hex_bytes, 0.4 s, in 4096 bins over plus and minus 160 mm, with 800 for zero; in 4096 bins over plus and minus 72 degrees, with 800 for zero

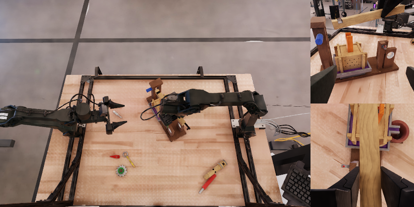R 80 825 344, -20 93 30, 84 0 55, 20. L -165 845 344, 95 22 21, 21 1 -98, 79. Camera 1043, -1 90 43, 100 1 0

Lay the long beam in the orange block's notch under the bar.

8068389427DE7F684FEAF80080080080080080001A
